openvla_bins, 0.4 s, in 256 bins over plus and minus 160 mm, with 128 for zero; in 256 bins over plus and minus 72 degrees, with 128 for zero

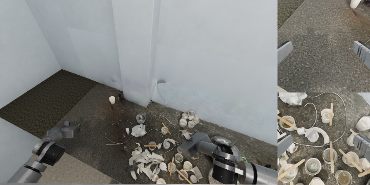R 268 292 750, -25 16 95, 85 -44 30, 78. L -445 227 821, -3 -5 100, 100 0 3, 77. Base. Camera 956, 0 -71 -71

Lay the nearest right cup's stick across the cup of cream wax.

136 243 99 105 124 113 254 128 128 128 128 128 128 253 128 128 128
